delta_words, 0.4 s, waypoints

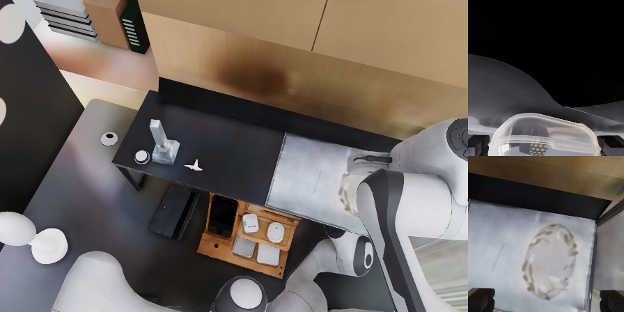R 344 700 296, 2 97 23, 100 0 -10, 78. L 508 1115 283, 77 62 15, -21 3 98, 78. Camera 1133, 1 90 43, 100 -1 0

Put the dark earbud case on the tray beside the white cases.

R open 1 L down 2 near 1 tipnear 1 cw 1
